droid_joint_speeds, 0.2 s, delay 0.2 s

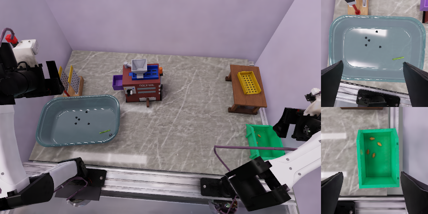R joints -61 71 77 -71 -37 -51, 191 -480 245, 70 0 -71, 0 -100 -1, 85. L joints 16 66 98 -78 3 4, 227 362 347, 70 14 -70, 19 -98 -1, 85. Camera -104 -37 849, 49 3 -87, 7 -100 1

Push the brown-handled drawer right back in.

[0.00, 0.00, 0.00, 0.00, 0.00, 0.00, 0.00, 0.00, 0.00, 0.00, 0.01, -0.01, 0.00, 0.00]
